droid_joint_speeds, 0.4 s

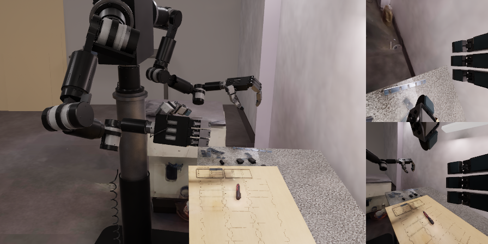R joints 66 -40 -130 -105 99 -76 9, 335 -330 422, 13 96 -24, -76 25 60, 54, tips -112 -60 135, -116 -121 136, -92 -140 136, -68 -159 129. L joints -79 -106 -154 86 -116 -63 -36, 531 396 261, 21 12 -97, 83 51 24, 72, tips -112 55 138, -128 137 137, -103 156 138, -78 175 130. Torso joints 401. Base. Camera 513 -1592 875, -16 93 -34, 98 17 0

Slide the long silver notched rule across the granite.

[0.00, 0.00, 0.00, -0.01, 0.01, 0.00, -0.02, 0.53, 0.000, 0.000, 0.000, 0.000, 0.000, 0.000, 0.000, 0.000, 0.000, 0.000, 0.000, 0.000, 0.00, 0.00, 0.00, 0.02, 0.00, 0.00, -0.02, 0.37, 0.000, 0.000, 0.000, 0.000, 0.000, 0.000, 0.000, 0.000, 0.000, 0.000, 0.000, 0.000, -0.073, 0.000, 0.000, 0.000]
